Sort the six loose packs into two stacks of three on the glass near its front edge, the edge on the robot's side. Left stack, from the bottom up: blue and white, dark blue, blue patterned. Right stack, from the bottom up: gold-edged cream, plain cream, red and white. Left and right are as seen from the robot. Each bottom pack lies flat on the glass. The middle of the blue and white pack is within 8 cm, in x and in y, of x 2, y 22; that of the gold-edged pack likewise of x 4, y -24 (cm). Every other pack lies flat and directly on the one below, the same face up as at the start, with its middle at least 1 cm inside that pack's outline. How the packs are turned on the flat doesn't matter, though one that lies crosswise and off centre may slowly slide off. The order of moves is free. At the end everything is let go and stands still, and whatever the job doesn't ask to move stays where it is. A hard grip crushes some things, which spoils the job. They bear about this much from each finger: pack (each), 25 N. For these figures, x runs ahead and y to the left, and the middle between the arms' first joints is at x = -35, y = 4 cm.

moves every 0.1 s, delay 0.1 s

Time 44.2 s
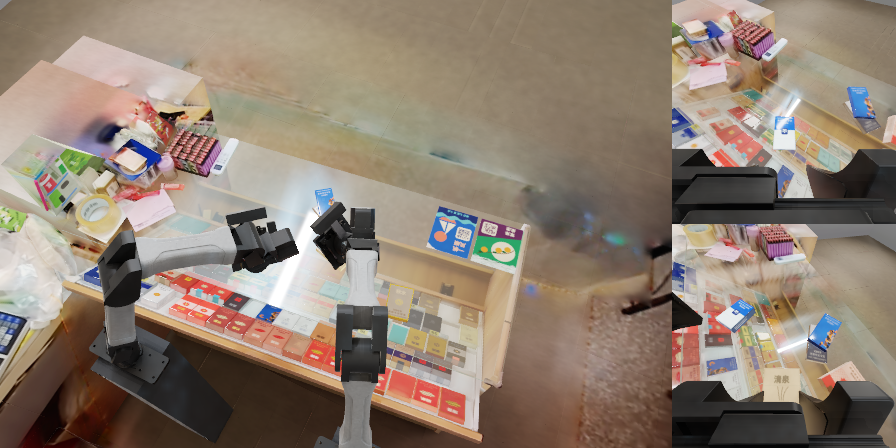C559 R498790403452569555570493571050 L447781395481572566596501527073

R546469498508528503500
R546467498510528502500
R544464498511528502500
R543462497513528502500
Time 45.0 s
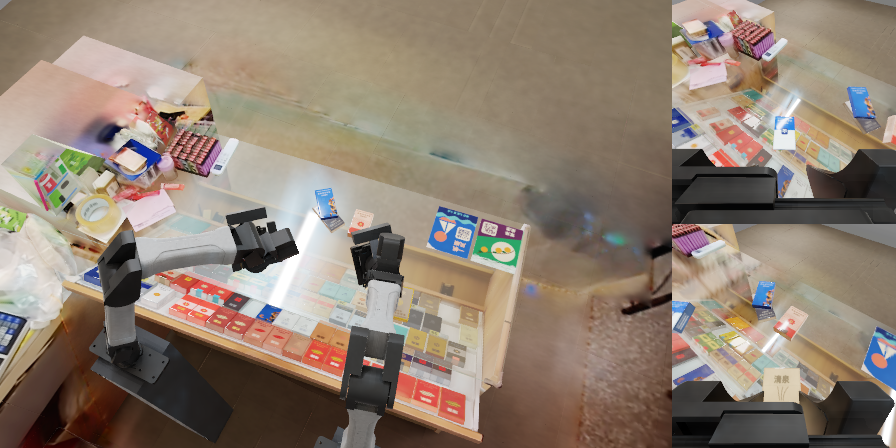C559 R524792389488570571598496520050 L447781395481572566596502527073

R539467485512528501500
R537470483512527501500
R536473482511526500500
R526473491511518499500
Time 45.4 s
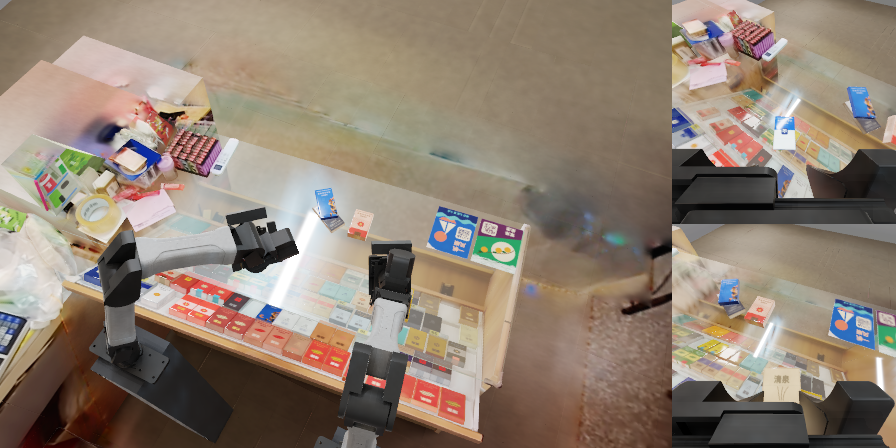C559 R534792379507569572600498493050 L447781395481572566596502527073

R522479495509515499500
R518482499508512499500
R516486497507511500500
R514482500507508499500
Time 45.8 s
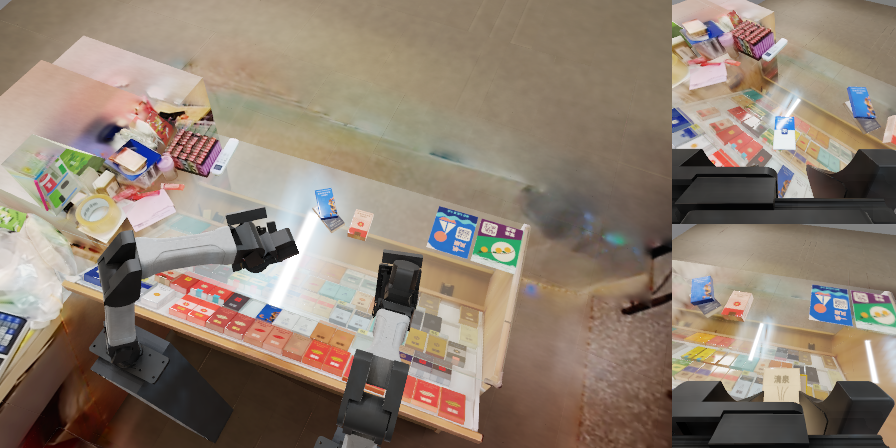C559 R537795375515570570598498481050 L447781395481572566596502527073

R510482505507505499500
R508482509507502499500
R506485510507501499500
R506488509506501499500
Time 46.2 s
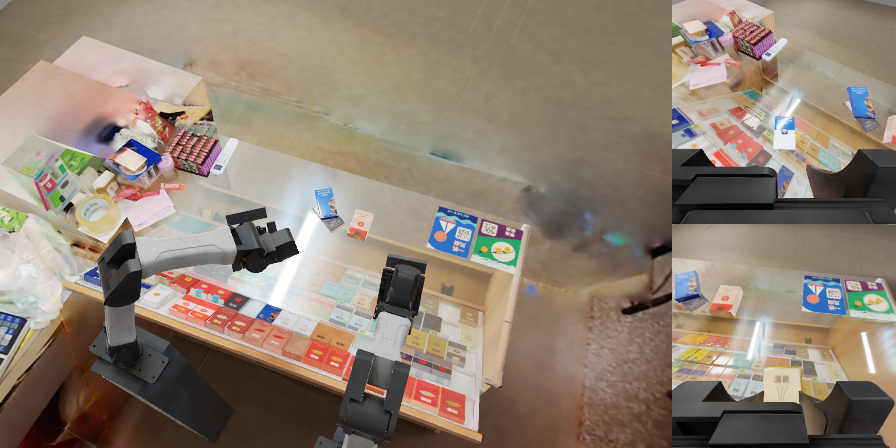C559 R539797372518572567597499476050 L447781395481572566596502527073

R505491509505501499500
R505491509504500500500
R505493508504500500500
R505493508504500500500
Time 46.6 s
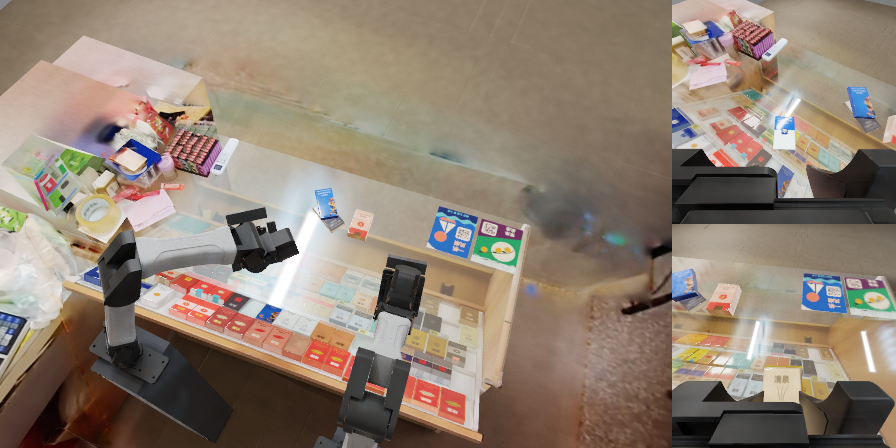C559 R539798372518572566597499475050 L447781395481572566596502527073

R505492509504500500500
R505490509504500500500
R505489508504500500500
R505489508505500499500
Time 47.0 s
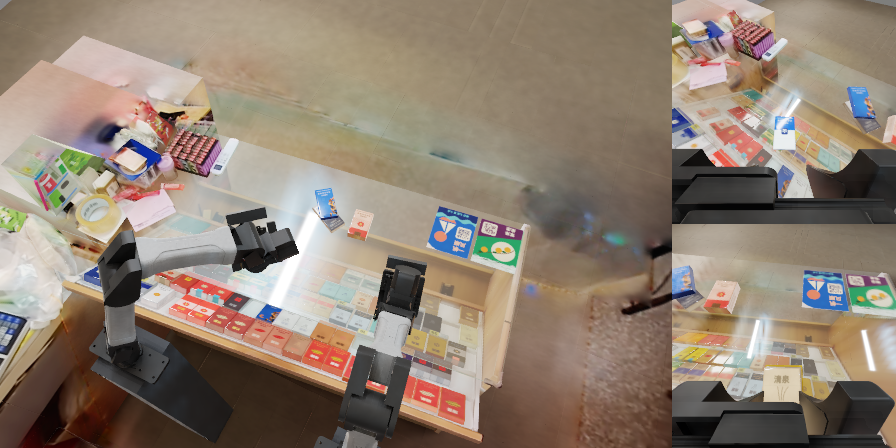C559 R539799372518573566597499475050 L447781395481572566596502527073

R505489508505500499500
R505489508504500500500
R504489508504500500500
R503490507504500500500
R502490507503499499500
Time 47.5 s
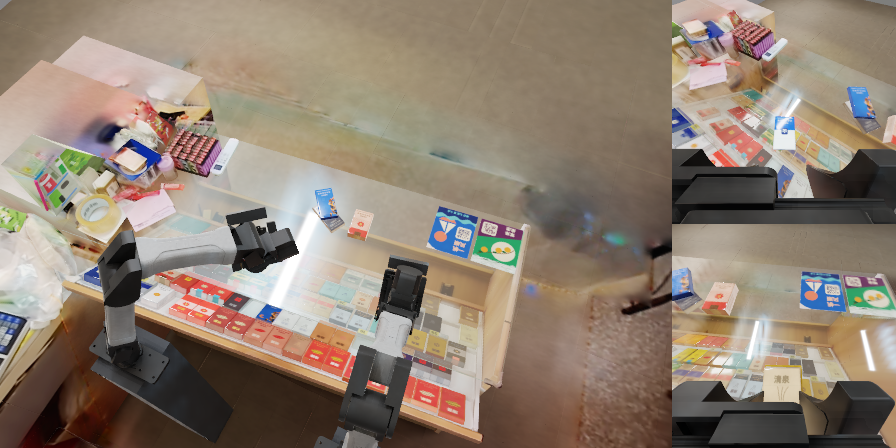C559 R540799372519572567597499474050 L447781395481572566596502527073

R500491507503499499500
R500491507503499499500
R499494505
R499496502
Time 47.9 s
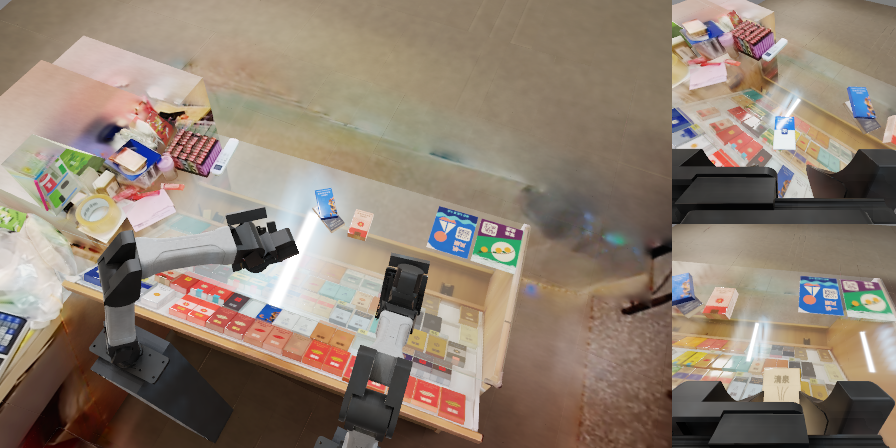C559 R541797373519571568596499474050 L447781395481572566596502527073

R498497501
R499497501
R499497501
R500497501
R500498500
R500498500
R500498500
R500498500
R500498500
R500498500
hold
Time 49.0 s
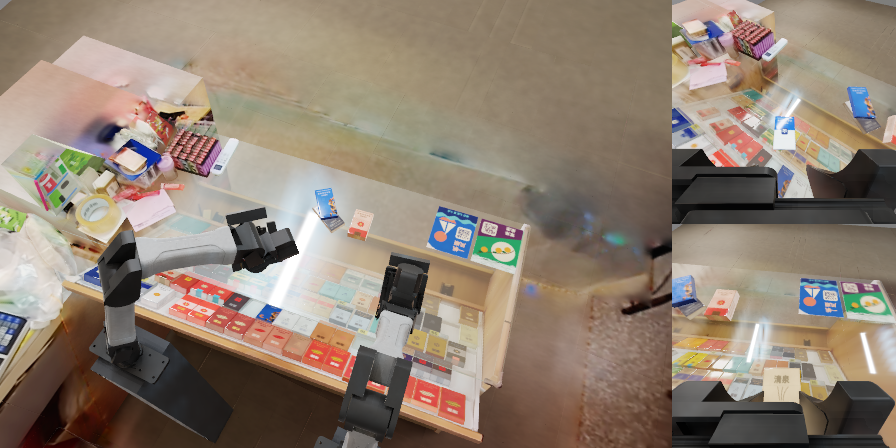C559 R541797374519570569597499474050 L447781395481572566596502527073

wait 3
R500505499499500501500
R500509498498500501500
R499510498
R498511498497500501500
R498511498497500501525
R499511497497500501525
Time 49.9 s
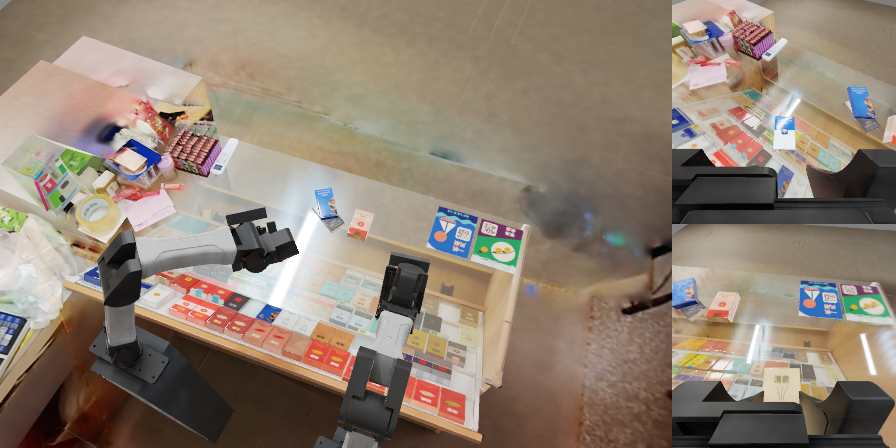C559 R541796374519570569597499474053 L447781395481572566596502527073

R500511497497500501517
R500511497497500501500
R499511497496500501500
R499511497496500501500
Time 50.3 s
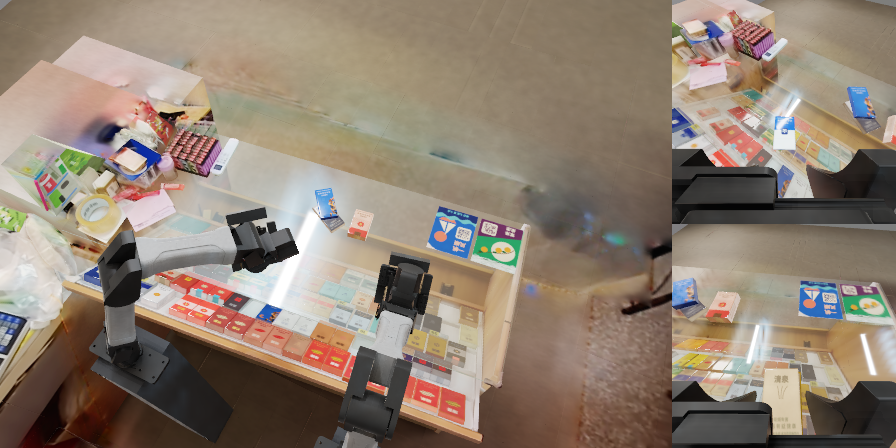C559 R541796374519570569597499474074 L447781395481572566596502527073

R499510497497500501500
R501485502503500499500
R502460508510500497500
R502452522512500496500
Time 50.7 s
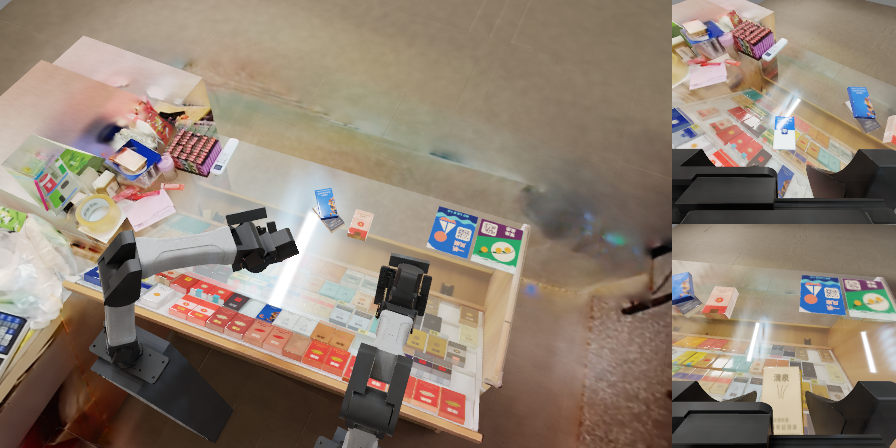C559 R541798374519571568597499474074 L447781395481572566596502527073

R502447535514501496500
R502457544512501497495
R498473543507502499495
R496491540502503501494
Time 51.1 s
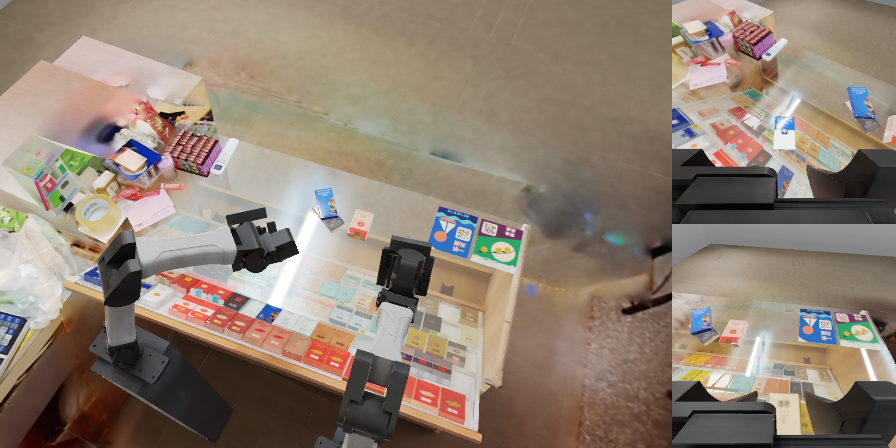C559 R542783385521559578597499475069 L447781395481572566596502527073

R495501537500504501500
R494503535499504502500
R493502535499504501500
R492500536499504502500
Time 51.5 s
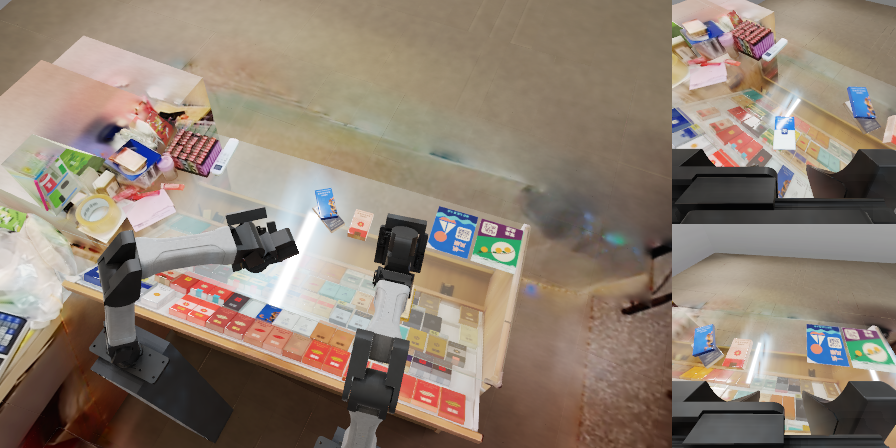C559 R540781400520557580597500475064 L447781395481572566596502527073

R490501535499505502500
R487503534498505502500
R486506532497505502500
R484508531497505502500
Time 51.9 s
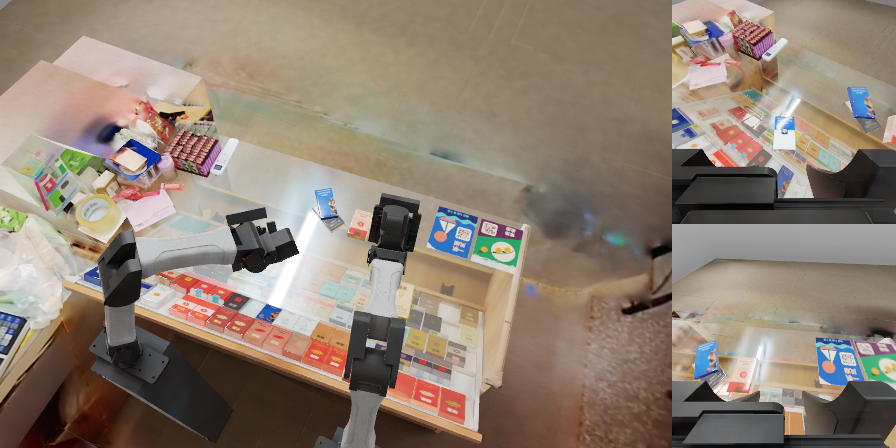C559 R536780414521555581597501474064 L447781395481572566596502527073

R483509529496505502500
R481510527496505502500
R479511527496505502500
R476513524496505502500
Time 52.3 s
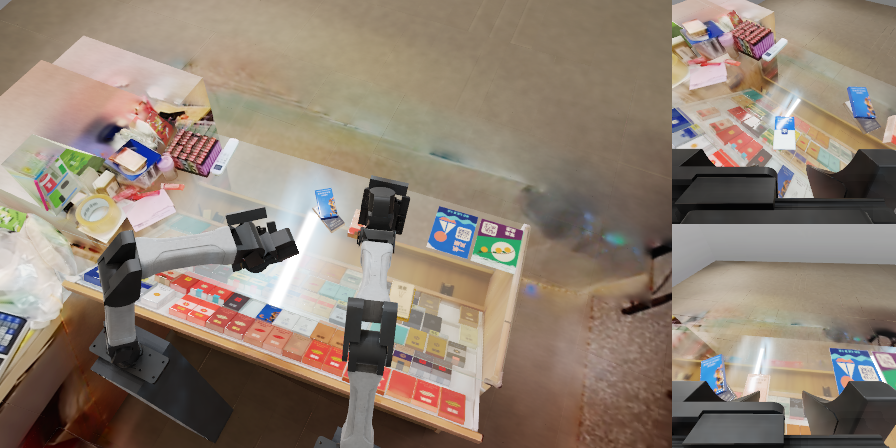C559 R530780426521555581596502473064 L447781395481572566596502527073

R476516522495505502500
R483516511495505501500
R487520506494505501500
R491522502493505501500
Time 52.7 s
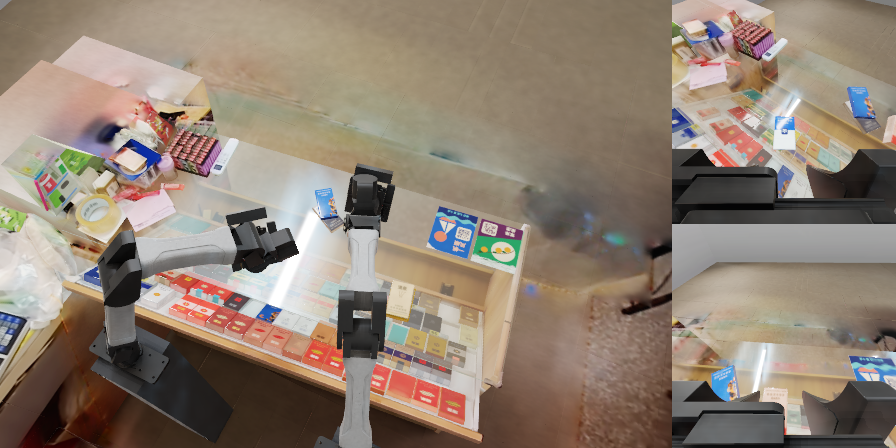C559 R522782435521555581596503473064 L447781395481572566596502527073

R492521504494505501500
R493520502494504501500
R494520498494504501500
R496519496495503500500
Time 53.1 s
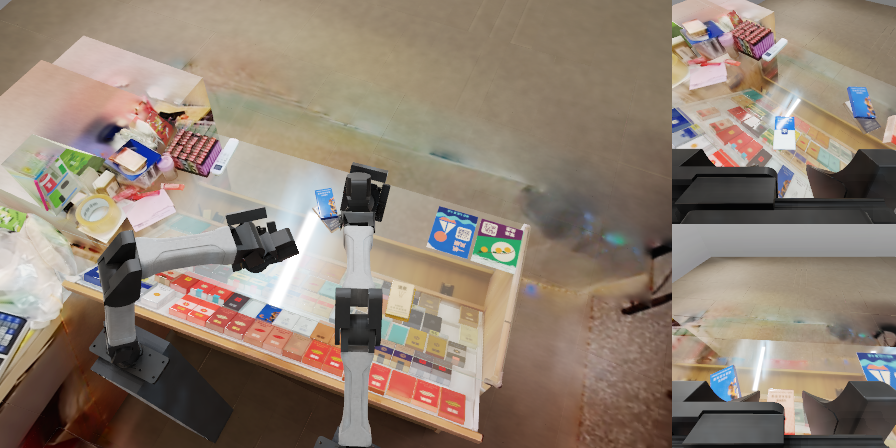C559 R520786438522558578596503471064 L447781395481572566596502527073

R499518495495503500500
R500517495495503500500
R501519495495503500500
R500520495495503500500
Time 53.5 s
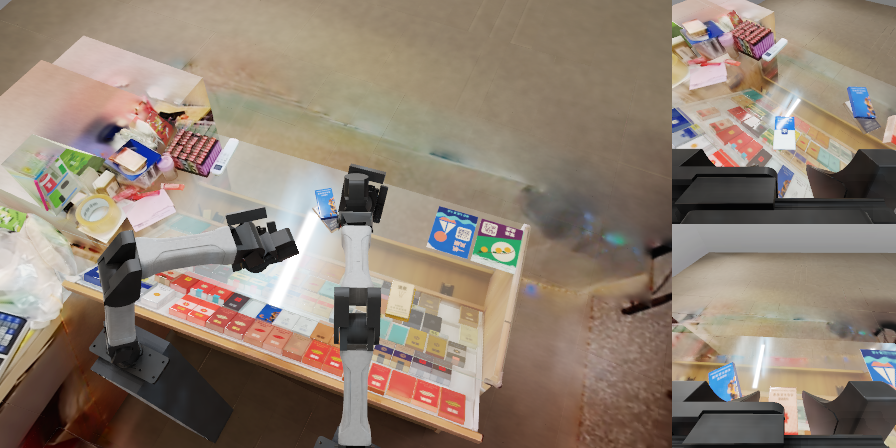C559 R519789438522560577595502470064 L447781395481572566596502527073

R500516496496502500500
R500512496497502500500
R500509497497502500500
R500509497497502500500
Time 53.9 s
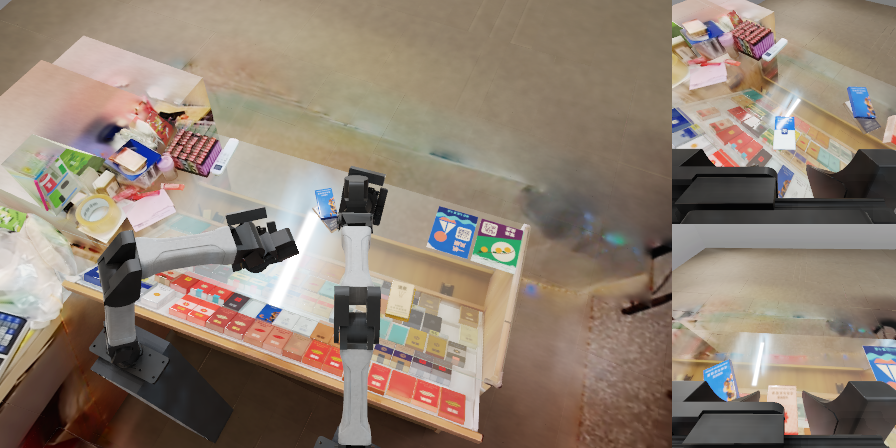C559 R519791437523561576595502470064 L447781395481572566596502527073

R500508497498502500500
R500508497498502500500
R500508497498502500500
R499507497
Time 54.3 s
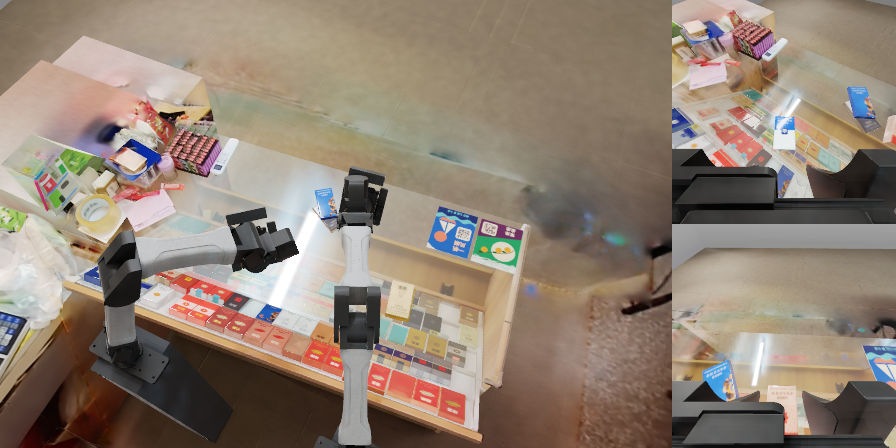C559 R519791437523561575595502469064 L447781395481572566596502527073

R499507497
R499504498
R500502499
hold
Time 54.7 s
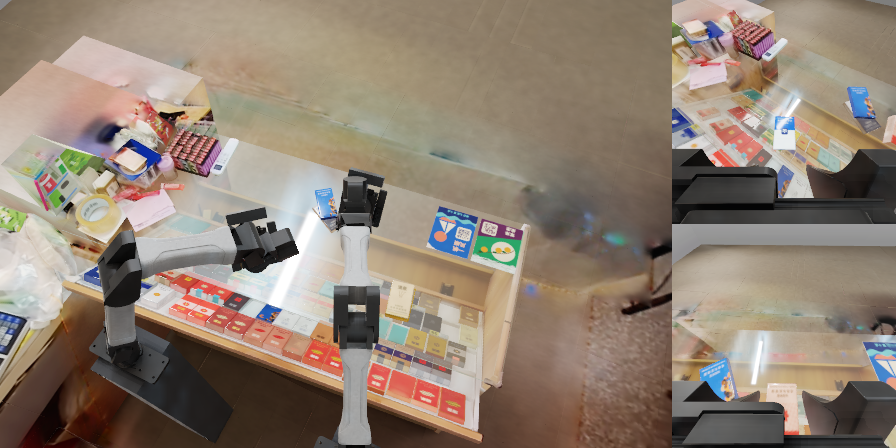C559 R519793437524563574595501468064 L447781395481572566596502527073

hold
R499502494
R497502491
R496500489
R496484496503499500500
R496467503508499500500
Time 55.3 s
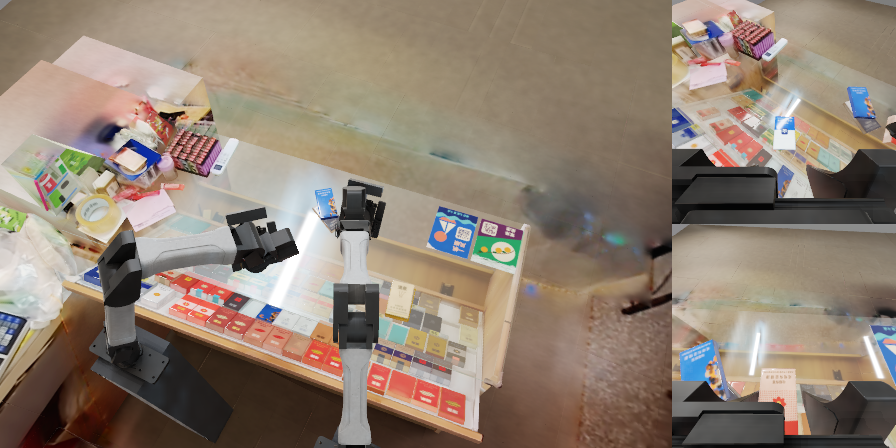C559 R518803431524569569595499468064 L447781395481572566596502527073

R496464503509499500500
R496465500509499500500
R496465500508499500500
R497465503509499500500
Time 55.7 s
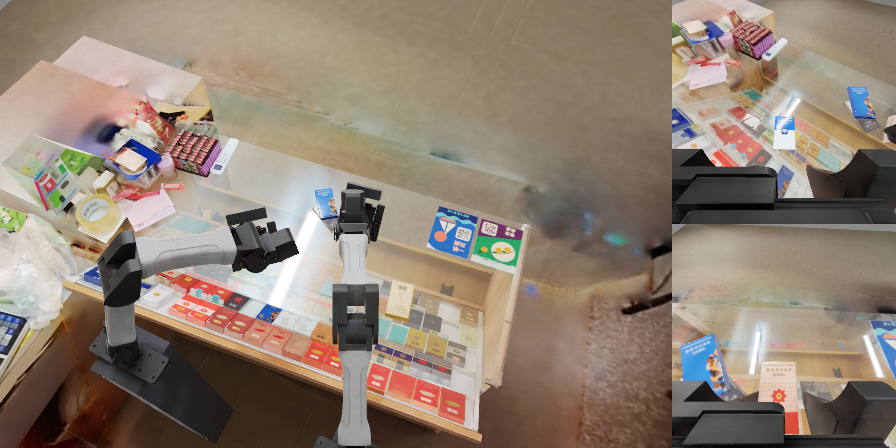C559 R517803429524569568595499468064 L447781395481572566596502527073

R498465506509499500500
R498465507509499500500
R499464509509499500500
R499465508509499500500
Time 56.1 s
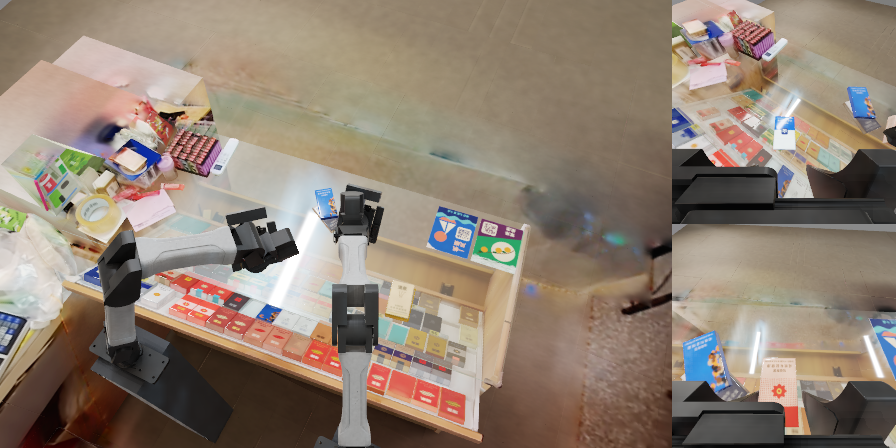C559 R517803428524569569595499468064 L447781395481572566596502527073

R499465508508499500500
R499467508508499500500
R499475507506499500500
R499488505503499500500
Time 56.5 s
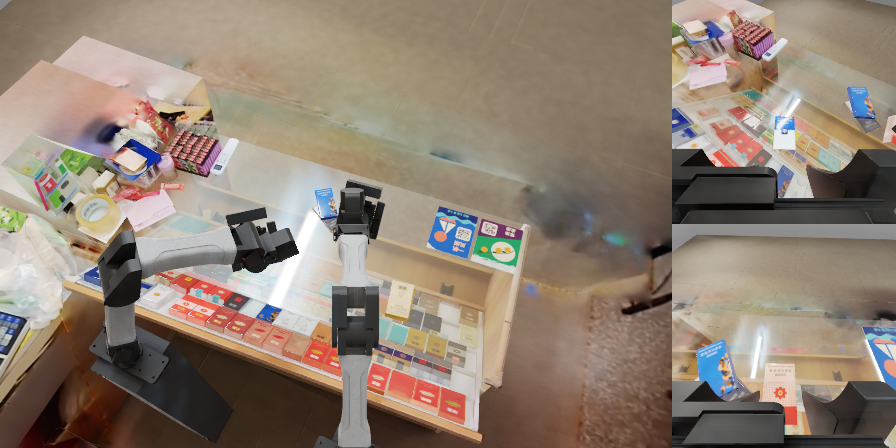C559 R517796430524564573595501468064 L447781395481572566596502527073

hold
R499507499
R499507499
R499507499
R499507499
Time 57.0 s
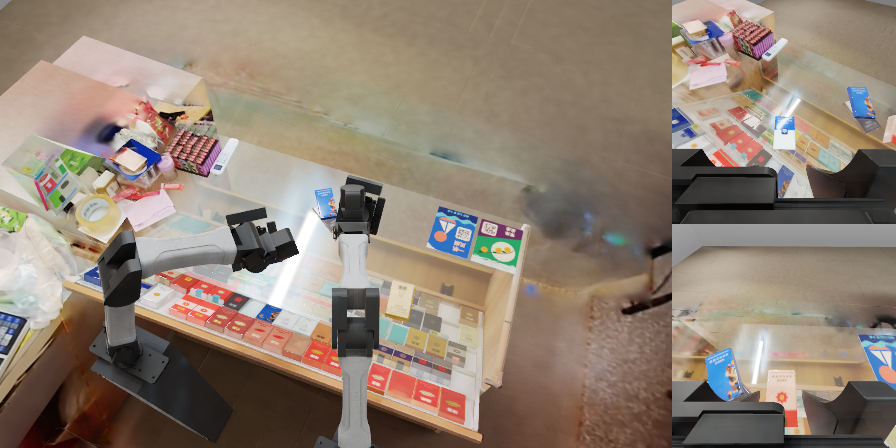C559 R517792431524562575595502468064 L447781395481572566596502527073

R499508498
R499510498
R500510497
R500509498
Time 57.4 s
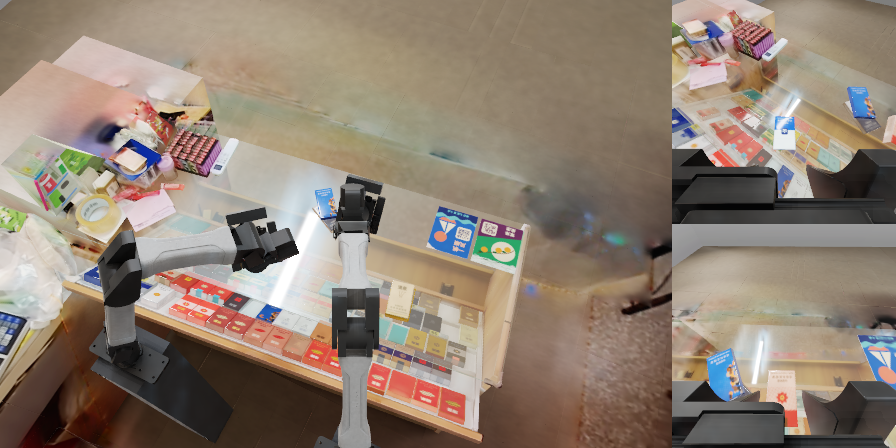C559 R517792431524562575595502469064 L447781395481572566596502527073

R500508499
R500507499
R500505500
hold
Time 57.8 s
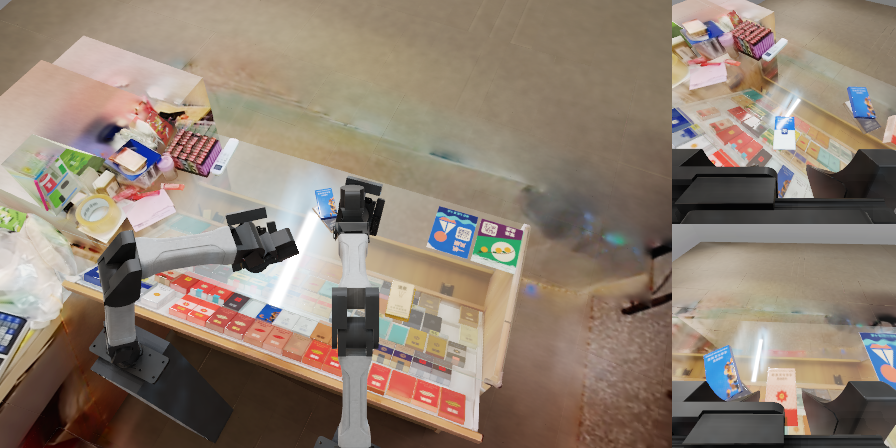C559 R517794430523564574595501469064 L447781395481572566596502527073

hold
R500498501
R500498501
R500498501
R500498501
R500498501
R500498501
R500498501
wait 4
R501500504
R502500508
R503501510
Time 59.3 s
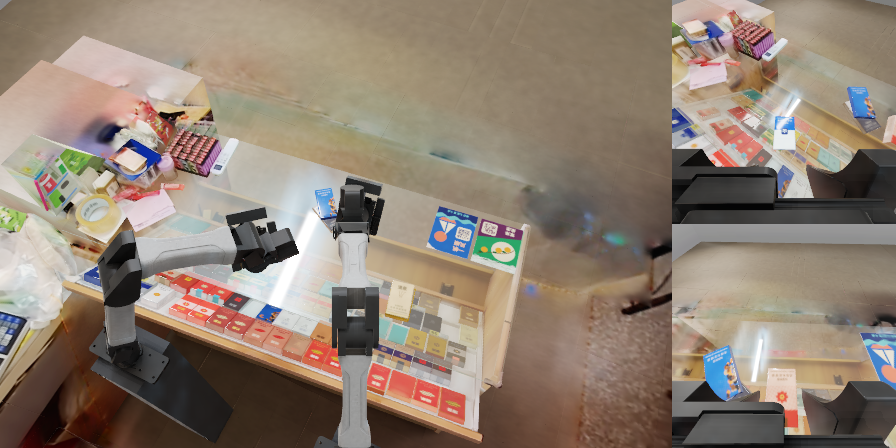C559 R517793432523562575595501469064 L447781395481572566596502527073

R503505506
R504510503497500500500
R505511502496500499500
R506511503496501499500
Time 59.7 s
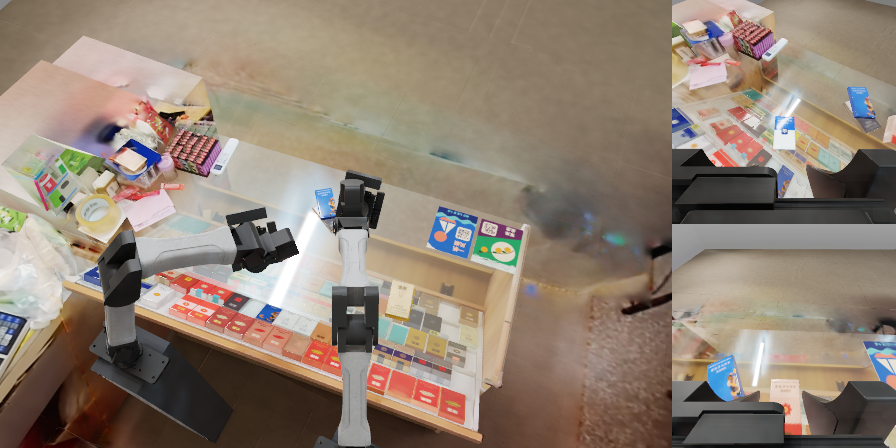C559 R517792436523561576595502469064 L447781395481572566596502527073

R506510501496501500500
R506509498496501500500
R505508496496500500500
R504508495497500500500
